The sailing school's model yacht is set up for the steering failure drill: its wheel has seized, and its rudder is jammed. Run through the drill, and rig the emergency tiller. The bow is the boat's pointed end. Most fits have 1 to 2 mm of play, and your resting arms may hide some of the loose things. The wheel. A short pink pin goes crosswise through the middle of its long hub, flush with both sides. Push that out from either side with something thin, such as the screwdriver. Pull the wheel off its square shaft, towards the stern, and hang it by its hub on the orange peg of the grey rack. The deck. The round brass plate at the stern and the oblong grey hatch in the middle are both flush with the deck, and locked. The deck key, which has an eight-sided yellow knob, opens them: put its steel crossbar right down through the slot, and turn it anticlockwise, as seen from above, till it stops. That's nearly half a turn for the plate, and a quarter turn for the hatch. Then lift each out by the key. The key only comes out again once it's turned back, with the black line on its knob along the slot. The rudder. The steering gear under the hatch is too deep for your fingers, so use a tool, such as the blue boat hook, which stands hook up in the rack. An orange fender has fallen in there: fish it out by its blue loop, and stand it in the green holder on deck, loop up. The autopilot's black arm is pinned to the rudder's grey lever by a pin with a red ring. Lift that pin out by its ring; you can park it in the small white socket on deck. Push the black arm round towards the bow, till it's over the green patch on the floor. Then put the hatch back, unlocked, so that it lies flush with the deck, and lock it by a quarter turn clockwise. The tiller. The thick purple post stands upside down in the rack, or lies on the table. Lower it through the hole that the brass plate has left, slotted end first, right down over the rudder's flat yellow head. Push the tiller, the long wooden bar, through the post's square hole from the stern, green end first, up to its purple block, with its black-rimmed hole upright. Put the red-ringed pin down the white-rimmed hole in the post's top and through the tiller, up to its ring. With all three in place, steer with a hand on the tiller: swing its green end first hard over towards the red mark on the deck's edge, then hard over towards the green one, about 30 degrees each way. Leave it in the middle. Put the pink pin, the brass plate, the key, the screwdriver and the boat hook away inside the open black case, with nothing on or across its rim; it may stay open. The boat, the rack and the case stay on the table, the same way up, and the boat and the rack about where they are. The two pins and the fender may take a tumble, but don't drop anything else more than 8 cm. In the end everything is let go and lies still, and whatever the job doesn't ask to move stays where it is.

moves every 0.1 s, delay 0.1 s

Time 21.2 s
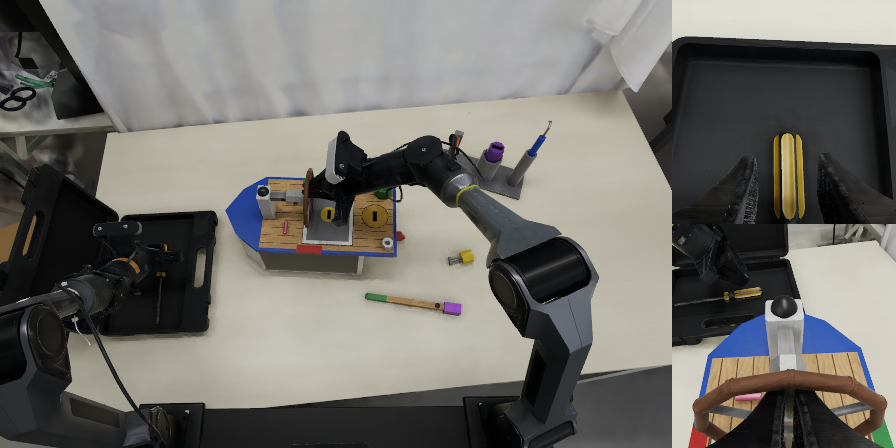C563 R485665348414550506508502600005 L402702335492579560599499515033

R513501499
R510501499
R508500499
R506501500
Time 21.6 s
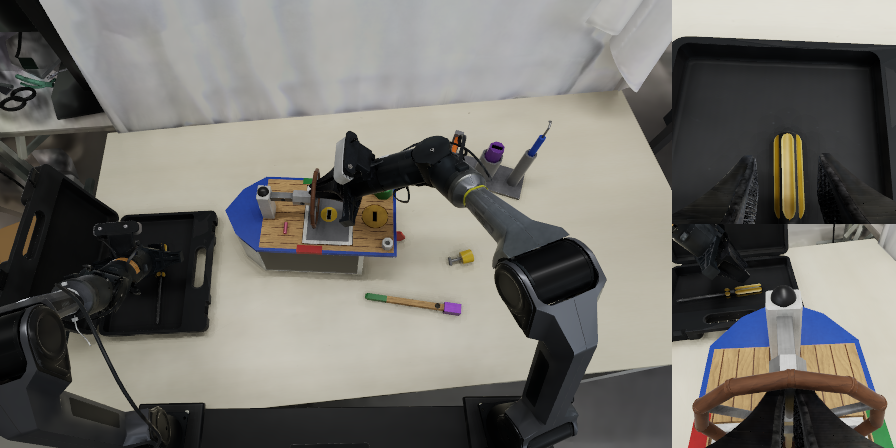C563 R488665348414550506508502600005 L402702335492579560599499515033

R506500500
R505499500
R505499500
R504499500
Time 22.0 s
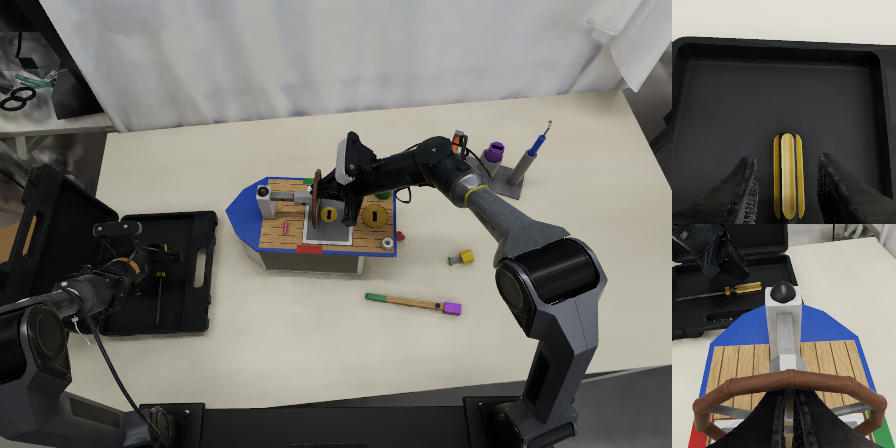C563 R488665348414550506508502600005 L402702335492579560599499515033

R502499499
hold
hold
hold
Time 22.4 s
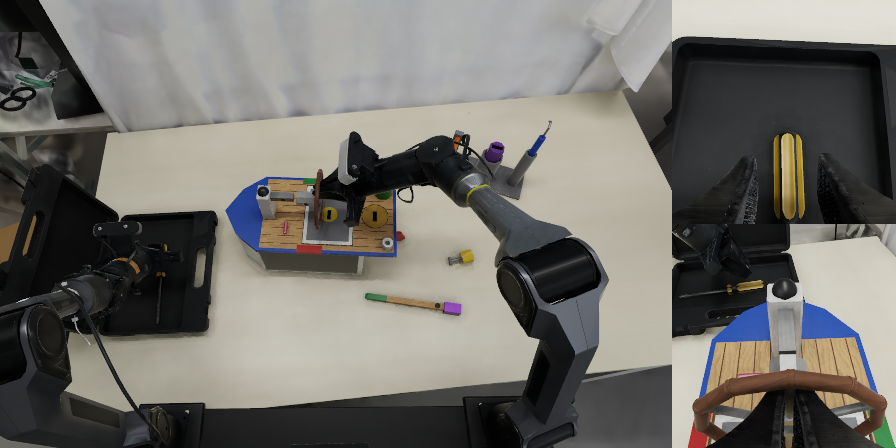C563 R489665348414551505507502600005 L402702335492579560599499515033

hold
R503494500 L503492503500500502489
R506489500 L505484506499500504489
R513477501500501500496 L514464508498500506494
R519467503500503500496 L521448508497499508500
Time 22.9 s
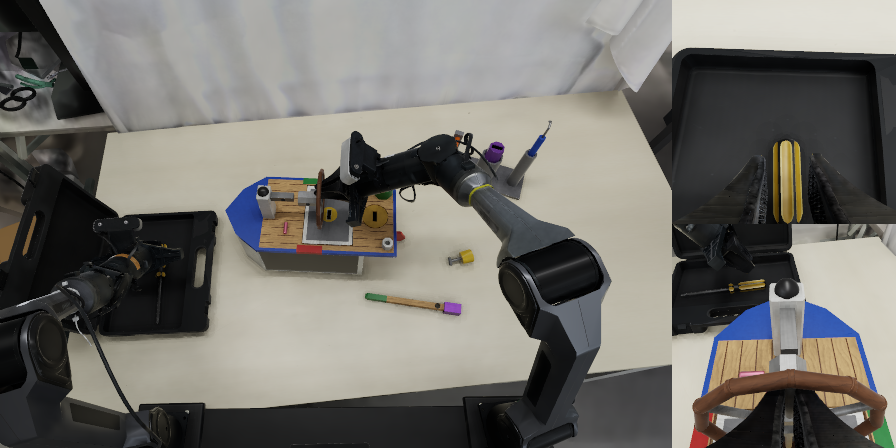C563 R491663348414551505506501600005 L403697337489579560599504514022

R522469517498513501496 L531439499495498506500
R523475530497523501496 L537438490494498502500
R525484546495535502496 L543445478493500498500
R529489558495543504496 L547451472492502496500
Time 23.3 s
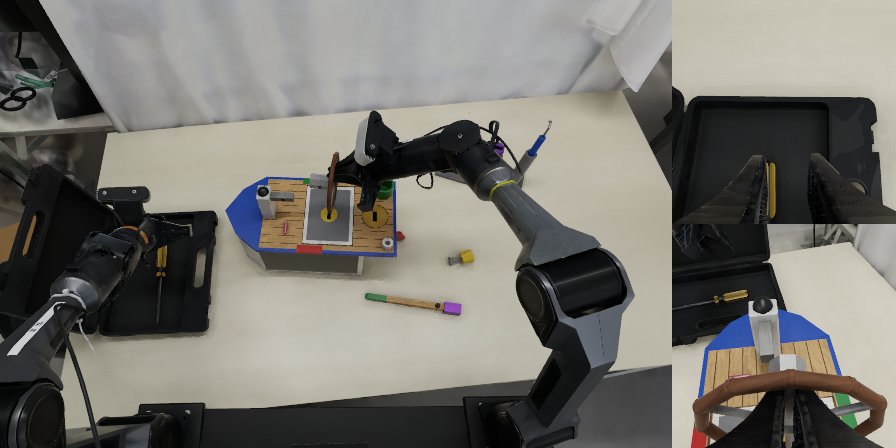C563 R497654353415551516520503598005 L412677338483580558598510515022

R537491560495547506496 L551463474490504495500
R542491558495548509496 L554473478489505494500
R548486553497547512496 L559487487489506494500
R552483549498547514496 L563497494488506494500
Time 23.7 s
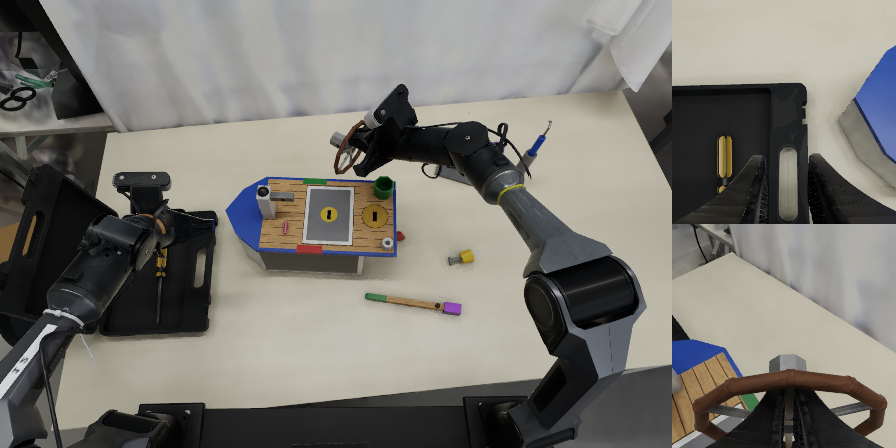C563 R507652372430549552563509577005 L430663333490585551599506509022

R555484540499545515496 L568511503488506495500
R557487533500543515496 L572522507487506496500
R553498522500538513496 L572529506488505498500
R549508515499534512496 L570532503489504499500
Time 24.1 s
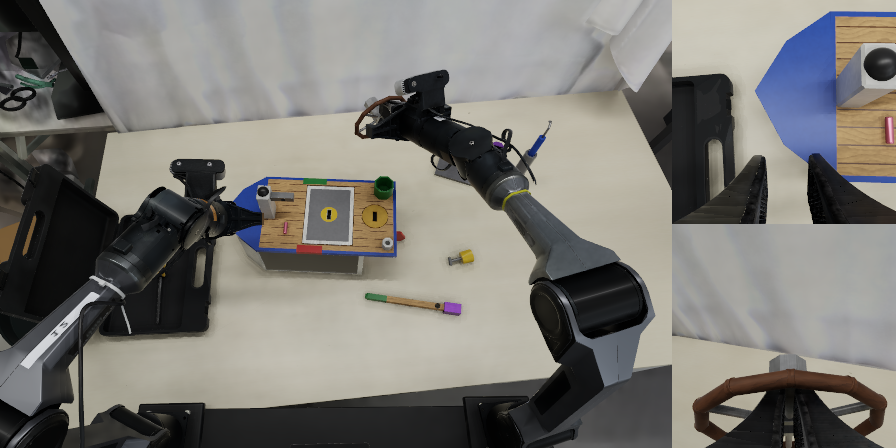C563 R522648385455542579589521540005 L452665335499591542600501501022

R543523505497530509496 L556528499491503499500
R538534498495527507496 L543523496493502500500
R535544491493524505496 L524515496495501500500
R532549486492522503496 L513510497496500500500
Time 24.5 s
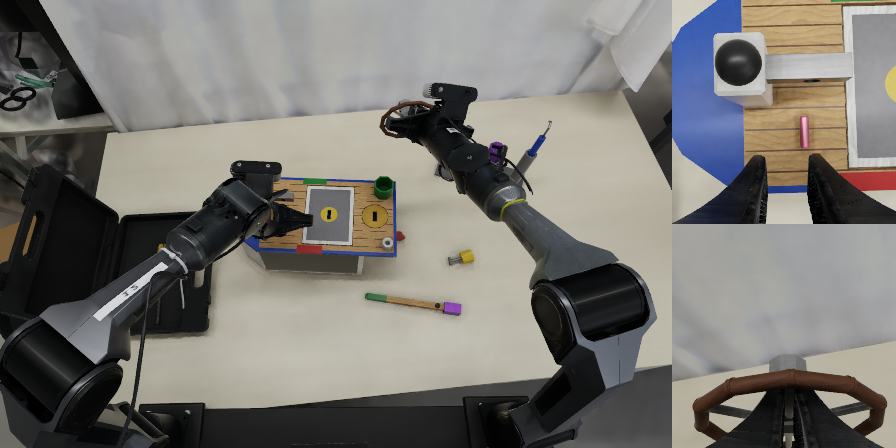C563 R537656388479544587595531508005 L470673336501594535600500497022

R531552481492520500496 L505507498
R532554478491519499496 L502506498
R533553474492520498496 L502506498
R534551472493520498496 L502506498
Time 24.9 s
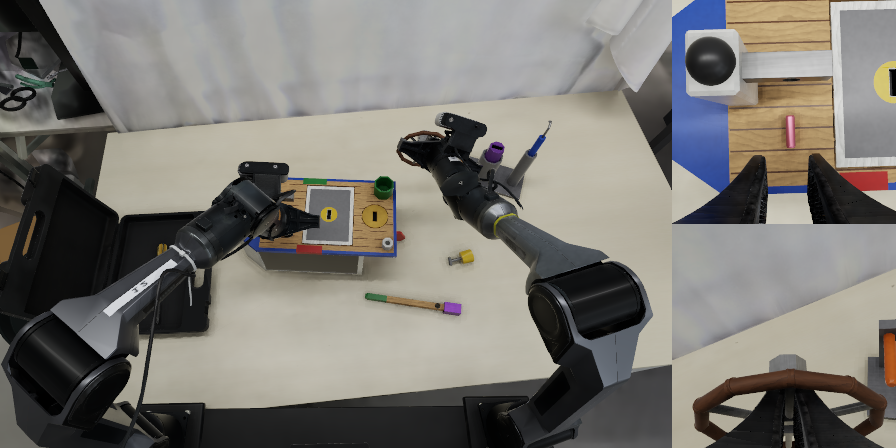C563 R547672381497553585594530485005 L472673336501594534600500497022

R533542477495518497496 L501505498
R532534483496516497496 L501502498
R526521496498511497496
R520513506499507497496
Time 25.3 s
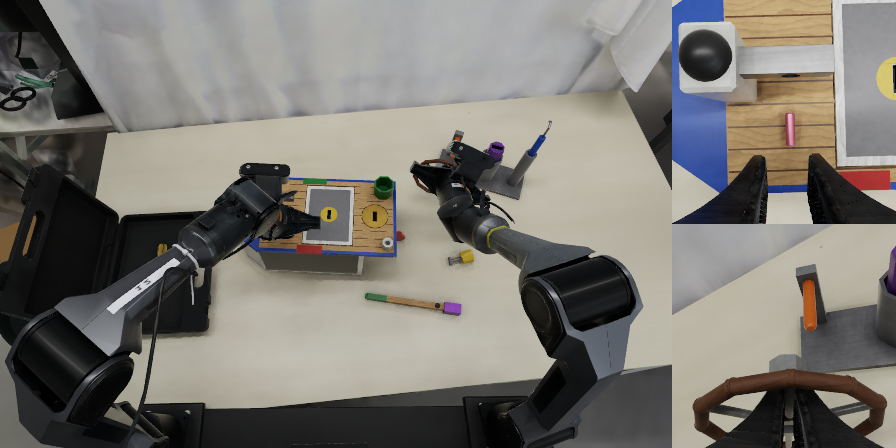C563 R557685375512559580591527467005 L472674336501595532600500497022

R516507510500505498496
R513503512501504498496
R509501509501502498496
R506501505
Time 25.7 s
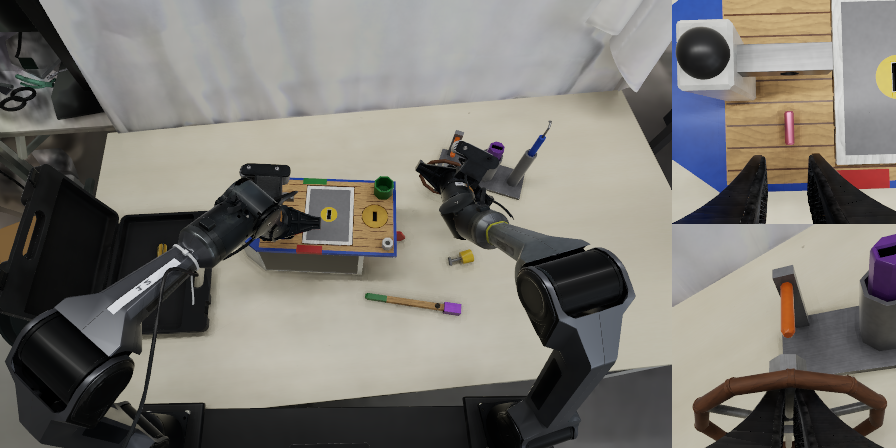C563 R560688377515559579589526463005 L472675336501595532600500497022

R504501503
R503501502
R502501502
R503501502
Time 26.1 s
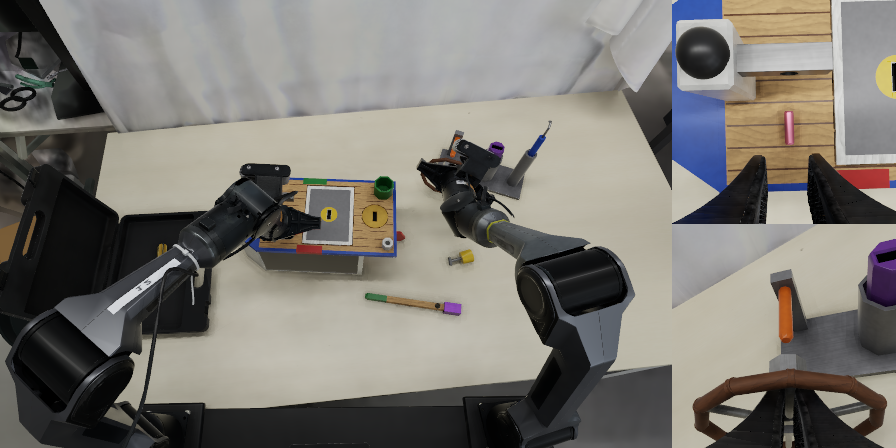C563 R561688377516559579589525463005 L472675336501595532600500497022

R503501502
R502500502
R502499501
R502498501
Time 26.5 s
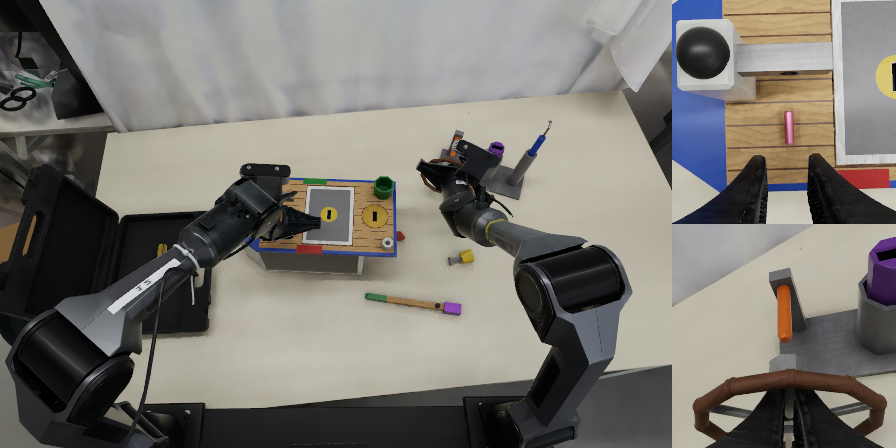C563 R561689378516559579589525463005 L472675336501595532600500497022

hold
hold
hold
hold
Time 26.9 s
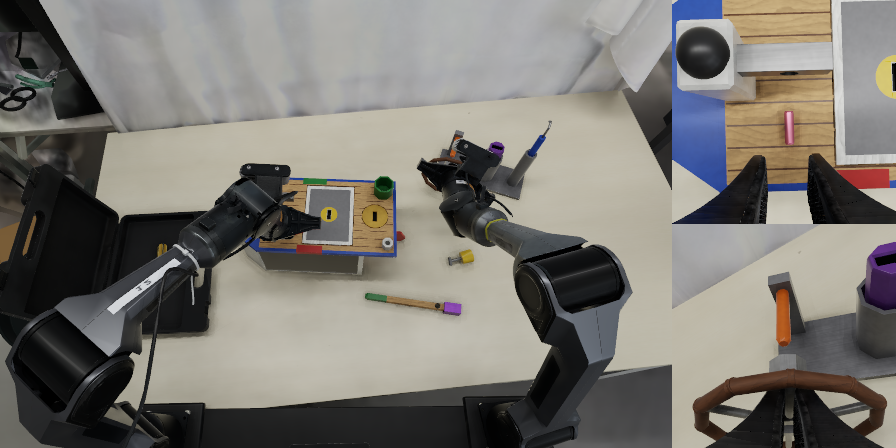C563 R561688378517559579590524463005 L472675336501595532600500497022

R500500501 L499503502
L498507504
R501500504 L499514508
R502500506501501500496 L501520511
R502500507 L501523512
R502501507 L499523511
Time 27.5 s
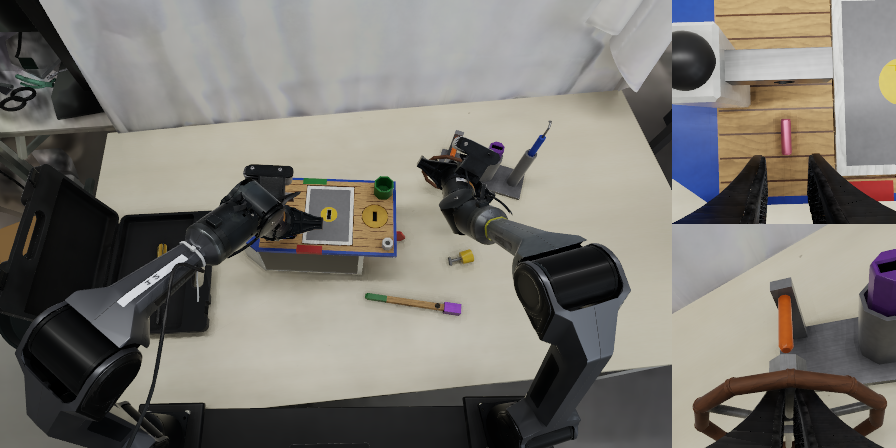C563 R562688380517558580589525463005 L473679338501595532600500497022

R502500506 L498521509
R501500505 L498519507
R501501502 L497515506
L497513505
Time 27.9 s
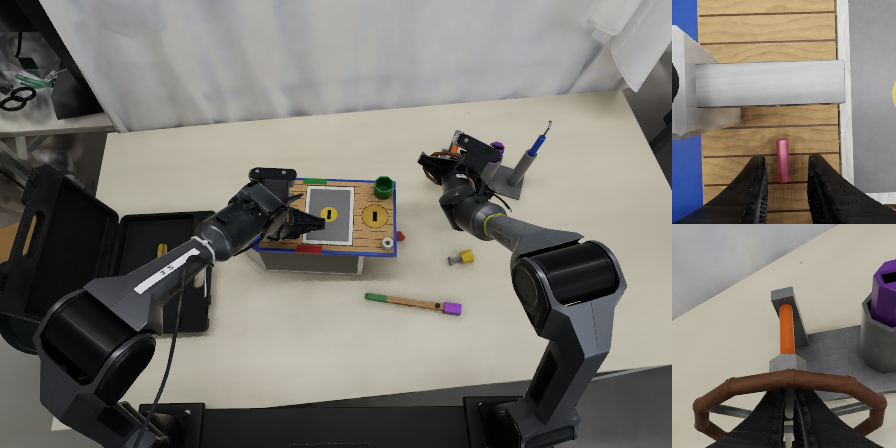C563 R562687382518557580589525462005 L474684340502595531600499497022

R499502500 L496509504
R499502500 L496506502
R499502500 L496505501
L496504501
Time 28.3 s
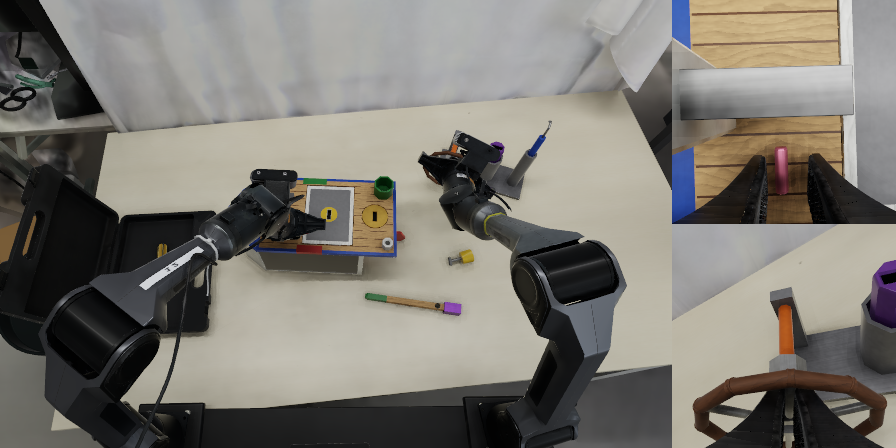C563 R562688382518557580589524462005 L474686341502595531600499497022

L496504501
L496503501
L496503501
L497501501
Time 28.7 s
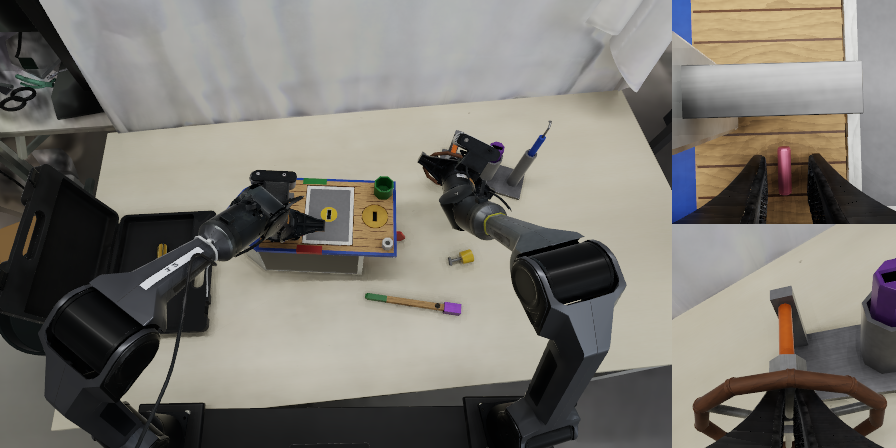C563 R562688382518558580589525462005 L473687341502595531600499497022

L499500501501500500478
L499500501501500500478
L500501500501500500492
L500501499500500500495
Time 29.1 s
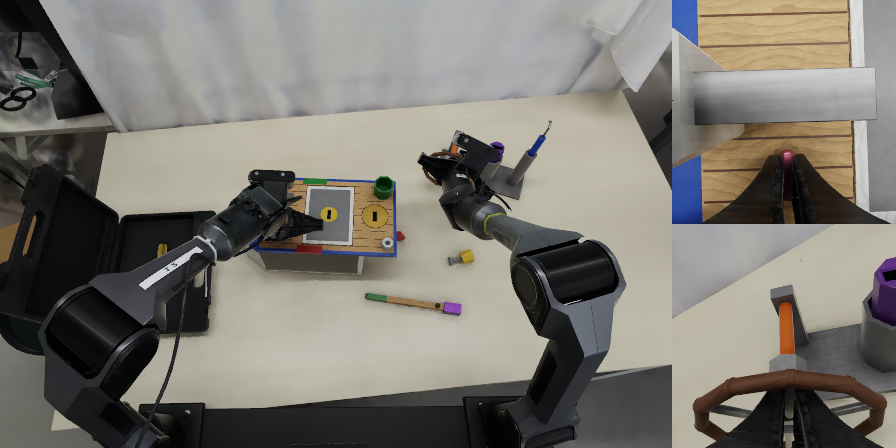C563 R562688382518558580589525462005 L473687341501595532600500497006

L500501499500500500495
L500500499500500500495
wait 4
R500500501
R501500502
R501500504
R502501505
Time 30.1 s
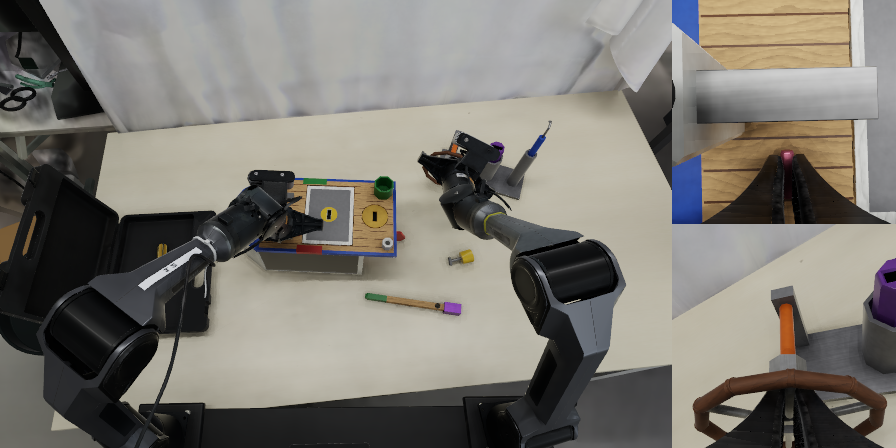C563 R562688382518558580589525462005 L473687341502594533600499497006

R502501504
R502501503
hold
hold
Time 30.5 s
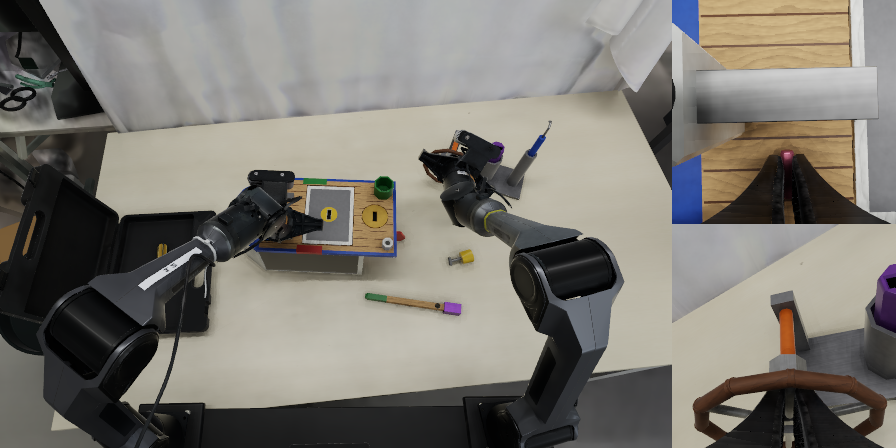C563 R563688384518558580589525462005 L473687341502594533600499497006

hold
hold
R500501501 L501498496
R501500503 L502495493
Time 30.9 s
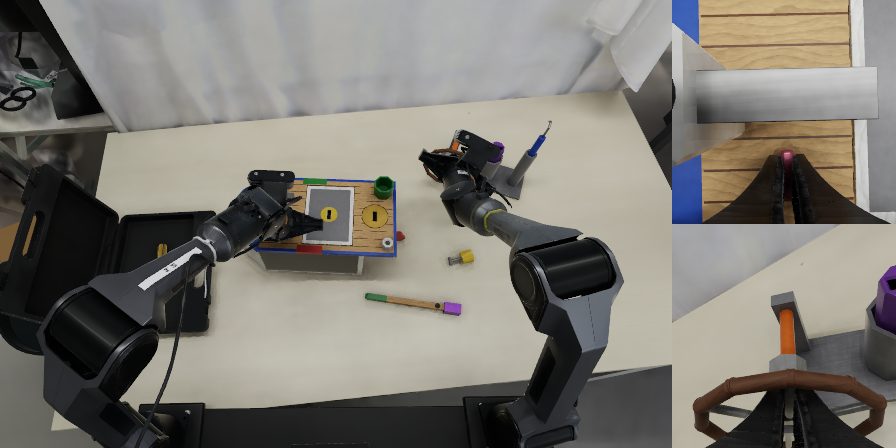C563 R563688384518558580589525462005 L472687341502594533600499497006

R503501507 L498488488
R505501510 L496481483
R506501512 L479474490501497501495
R506501512 L464470499501495501495
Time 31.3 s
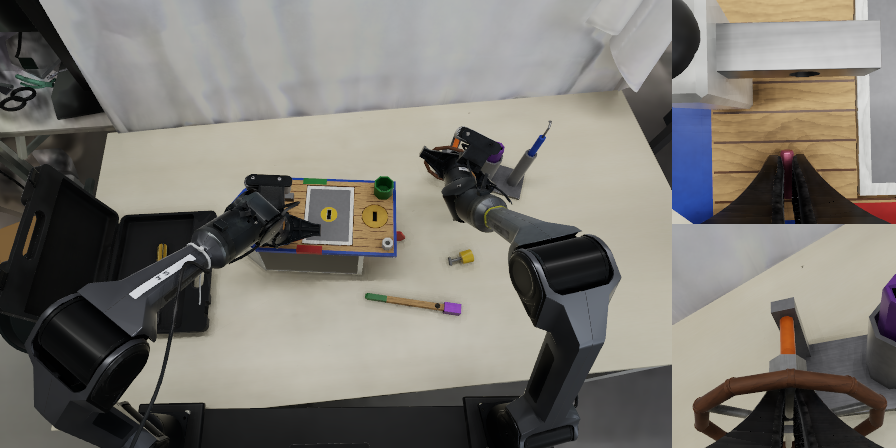C563 R564689386518558580589525462005 L471684337501595532600500498006

R506501512 L446470511501492503495
R506502513 L433470518501491504495
R505502512 L428470520501490504495
R505501511 L428468522502490503495
